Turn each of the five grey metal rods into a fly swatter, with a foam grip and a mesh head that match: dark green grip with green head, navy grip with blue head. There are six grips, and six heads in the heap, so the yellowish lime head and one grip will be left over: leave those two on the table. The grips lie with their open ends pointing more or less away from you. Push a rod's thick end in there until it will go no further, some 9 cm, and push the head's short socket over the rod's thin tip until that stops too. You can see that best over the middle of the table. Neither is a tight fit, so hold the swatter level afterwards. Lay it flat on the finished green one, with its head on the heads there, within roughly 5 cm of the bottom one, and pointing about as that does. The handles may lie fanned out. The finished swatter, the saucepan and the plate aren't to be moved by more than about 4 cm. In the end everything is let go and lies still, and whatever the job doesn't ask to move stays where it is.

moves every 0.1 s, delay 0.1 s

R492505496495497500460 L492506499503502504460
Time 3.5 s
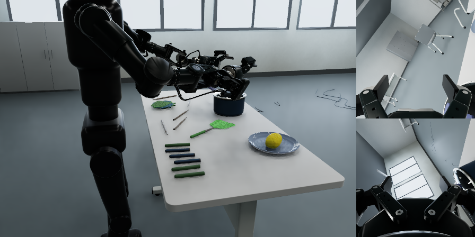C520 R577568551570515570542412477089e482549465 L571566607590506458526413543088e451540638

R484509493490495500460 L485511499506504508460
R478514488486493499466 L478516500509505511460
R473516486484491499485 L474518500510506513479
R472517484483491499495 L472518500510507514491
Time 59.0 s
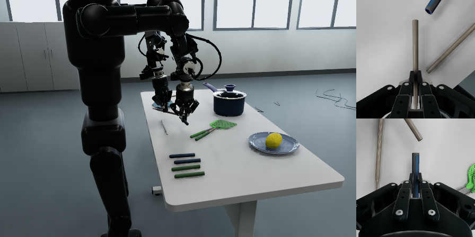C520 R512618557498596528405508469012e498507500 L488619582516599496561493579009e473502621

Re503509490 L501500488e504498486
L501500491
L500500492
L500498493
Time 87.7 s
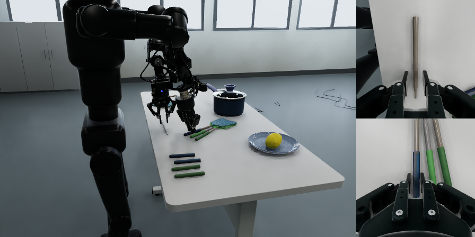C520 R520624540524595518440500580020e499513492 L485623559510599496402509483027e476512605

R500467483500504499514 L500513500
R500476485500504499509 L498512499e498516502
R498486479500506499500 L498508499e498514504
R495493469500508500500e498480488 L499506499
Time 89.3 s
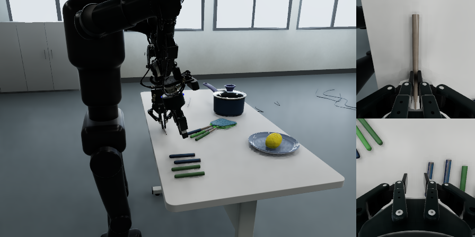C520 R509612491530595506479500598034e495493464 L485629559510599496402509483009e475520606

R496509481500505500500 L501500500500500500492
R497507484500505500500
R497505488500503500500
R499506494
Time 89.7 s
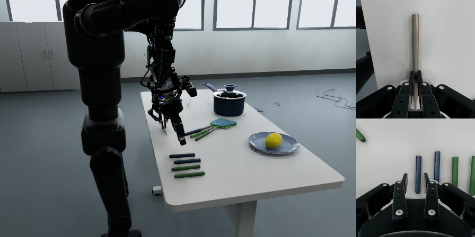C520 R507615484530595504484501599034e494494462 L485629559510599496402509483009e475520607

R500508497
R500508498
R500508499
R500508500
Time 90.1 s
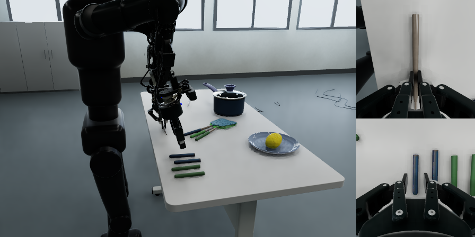C520 R507618483530595504484501599034e495497462 L485629559510599496402509483009e475520607

R499507500
R500505500
R500502500
hold
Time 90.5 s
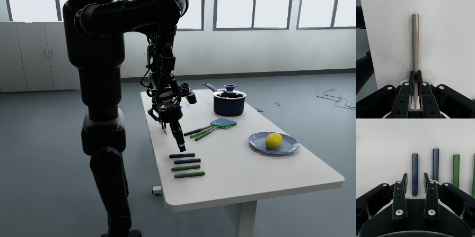C520 R507620483530595504484501599034e496500463 L485629559510599496402509483009e475519607

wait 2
R500509501 L499486503500499500492
R500519501 L499473506500497500492
R499518500 L501476508500490500492
R498514500 L501485509500484500492
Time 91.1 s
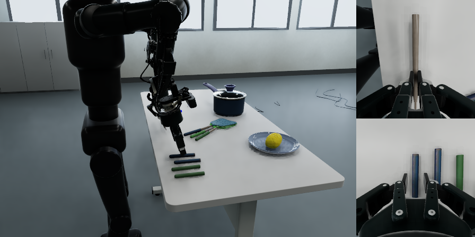C520 R507625483530595504484501599034e496503464 L485622561509600497403508476009e475517610

R500508500 L499493509499482501492
R500505500 L498497509499481501492e500494505
R500502500500501500467 L499498509499481501492e501491501
R500500500500501500467 L501497510500482500492
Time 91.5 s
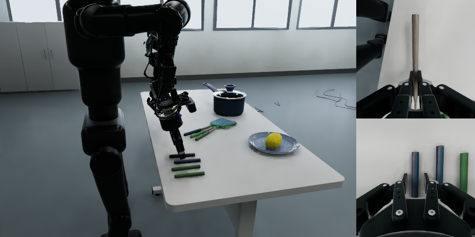C520 R507628483530595504485500599020e497506464 L483620564508600498414506450009e474515614

R501500500500501500480 L501498509500481500492
R500500500500500500489 L499498508499481501492e501491500
R500500499500500500489 L498498508499481501492e502487498
R500500499500500500489 L502497510500481500492
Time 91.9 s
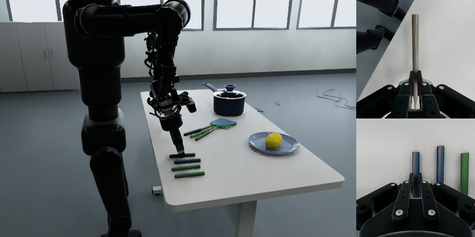C520 R507628483530595504485500599012e497506464 L483620567507600499432504427009e474512615

L500498510500481501492
L499498510500481501492e502484494
R500491500 L501497510501482500492e502483493
R500483500 L501496509500482500492
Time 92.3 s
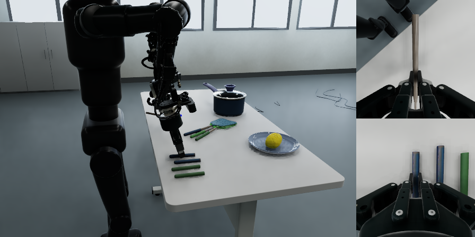C520 R507627483530595504485500599012e497505464 L482619570505600500453503412009e474508615

R502476505499496499490 L500497509500481501492
R503474510499493498490 L500498510500481501492e500490499
R504482516499490497490 L501498510500481500492
R503493517498488497490 L500497509500481500492
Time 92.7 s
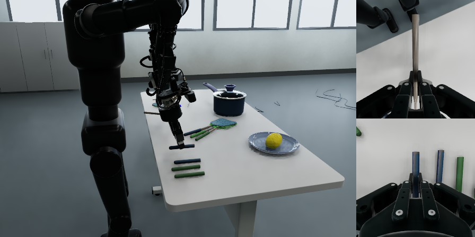C520 R507618487532595506477502597012e496498466 L482618574504600501483502401009e474505615

R501498519498486497490 L498498509500481501492e499492500
R501499520498487497490 L498498509500481502492e500490499
R501499519498487497490 L501497510500482501492
R501499520499487497490 L501497510500481500492
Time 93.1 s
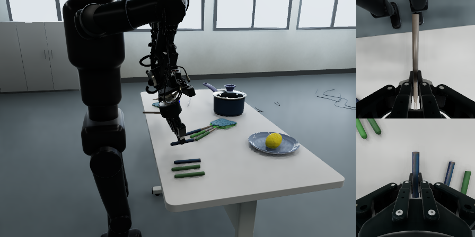C520 R508618494534594508461506592012e498498472 L482617576502600501508501400009e474502616

R502499519499487497490 L499498509500480501492
R502500519498487497490e502498529 L497499508499481501492e500491498
R502500518498487496490e501497531 L498500508500480501492e500489495
R502499520498486496490 L500499510501482500492
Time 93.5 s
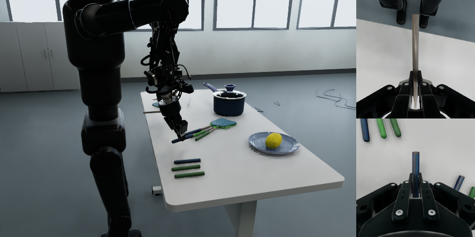C520 R509617503536592514443510582012e499497481 L481617580500600501541501409009e473501618

R502499519498487497490 L499500507501482500492
R503499519498487497490 L497501507501480500492e500497500
R503499520498487497490 L496501507500480500492e500495498
R502499520498487497490 L498500508501482500492
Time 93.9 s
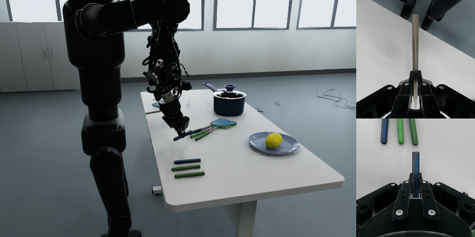C520 R510617510536592517431514571012e498497489 L481617582500600501563501422009e473501619

R502499520499487496490 L497501507501482500492
R502499520499487496490 L496502506501481500492
R502499519498487497490 L495502507501480501492e500498500
R503499519498487497490 L496502506500480501492e500496498
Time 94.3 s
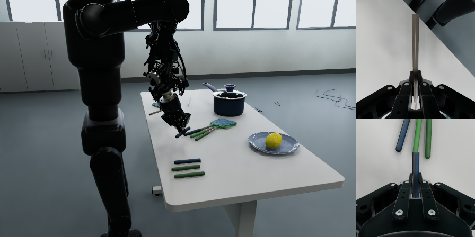C520 R511617519536590522419519555012e497497496 L480618584499600501584502447009e472502622

R503499520498487497490e500502504 L500500508502482499492
R502499519498487497490e501503500 L498501508501481499492
R502500518499488497490 L495502506500481500492
R501500518499488497490 L494502506501480501492e499499501
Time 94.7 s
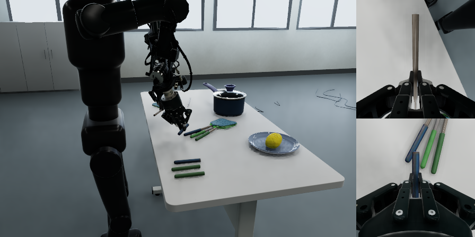C520 R512617527535590527411524538012e497498499 L481618587500600503596501472009e472502623

R501500520499487497490 L495502506501480501492e502492493
R502499520498487497490e501504499 L500500507501482500492
R502499519498487496490e503505494 L500500507501482500492
R502500518499489497490 L499501508501481500492e500496498
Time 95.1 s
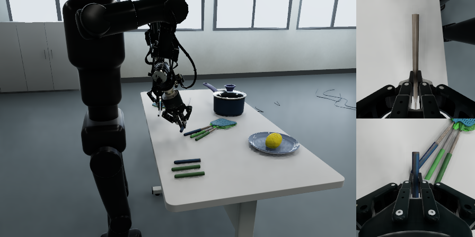C520 R512616536533589532406529519012e496499501 L479619589498600502600502501009e472502623

R501500518499488497490 L498502509502481500492
R501499520499487497490e501505499 L499501507502482499492
R502499519498487497490e503506494 L497501506501481500492
R502500518499489498490 L496501507500481500492
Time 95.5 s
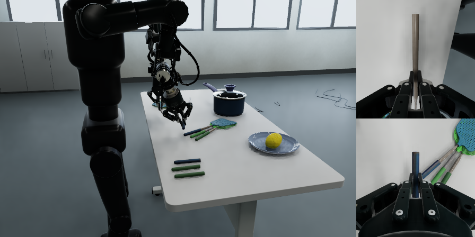C520 R512616545531588535406533500012e496500502 L479619592497600504595501530009e471502624

R501500518499489497490 L496502507501481500492e501494497
R501500519498488497490 L495502506501481501492e503491492
R501500519498487497490e502507497 L500500507501482500492
R503499519499487496490e504509492 L500501507501481499492
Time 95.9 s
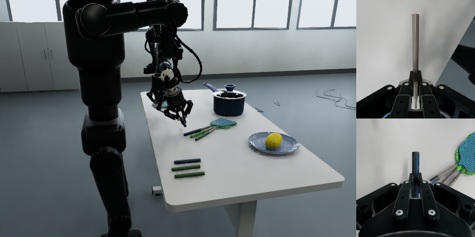C520 R512616553528588538409537481012e496502504 L478620595496600503583502556009e471500624

R499501516500493499490 L498501507501484500492e502494495
R497501515499495499490 L497501504500488501492e503491490
R495501514499495499490e502510497 L500499504501492500492
R497500512500496499490e504512491 L500500502501494500492
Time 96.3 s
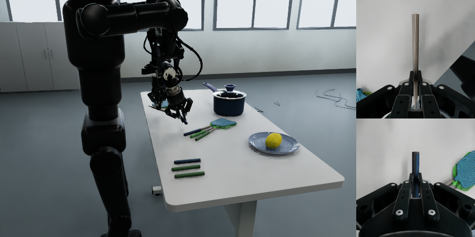C520 R511616560526588540412539471012e496504503 L478620597495600503570501571009e471499624

R499501506 L499500502501496500492
R498501505 L499500502500496500492
R497501506 L498500501500495500492e501496496
R496501508e503513492 L498501502500494500492e501496495
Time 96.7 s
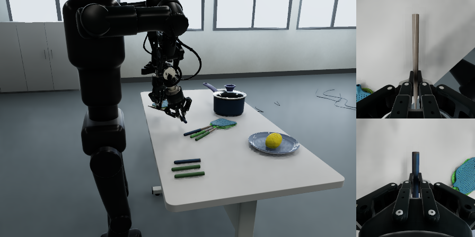C520 R510617562525588540412538471012e497508501 L478621598496600503564500577009e471499623

R496501508e503516489 L498500501500496500492
R497502504 L498500501
R499501502
hold
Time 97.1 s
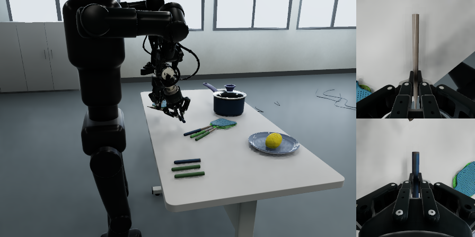C520 R509617564525588540412538471012e498511500 L478621598496600503562500579009e471498623

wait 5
R493499508 L505497495501499501492
R486498516 L510494490
R488499512 L511495485
R496500504e502511492 L506497485
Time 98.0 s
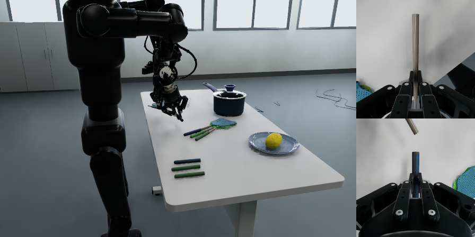C520 R506616568525588541412538471012e497512502 L479619596494600504560501580009e472497620

Re503513487 L503499487
R500501498 L502500489
L501500491
L501500491
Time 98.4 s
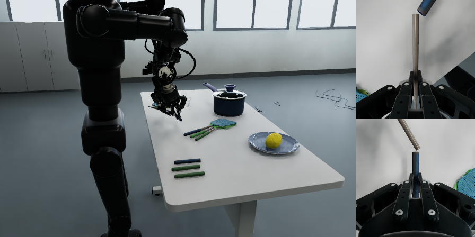C520 R505617568525588540412538471012e498516499 L480619591494600504561501580009e473498617

Re501509491 L500499493
Re501511490 L499497494
R499501499 L497501494
L497506493
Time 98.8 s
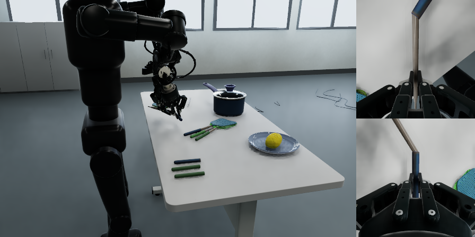C520 R506616568525588541412538472012e498517498 L480619590495600505560499580009e474498615

L495503492
Re500510491 L494497492
R501499502500499500490e501510491 L496498494499503501492
R502500501500499500490 L499502495499506501492
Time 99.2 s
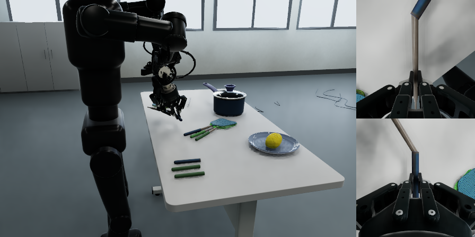C520 R505617568525588540412538470012e498518496 L479619589495600505561499579009e474498615

R504499501500496499490 L504502498499510501492
R504499502501494500490 L507501500498514501492e500503503
R505498504501494500490 L511500501498515501492e500501502
R505498504501494499490e501502495 L512500500498513501492
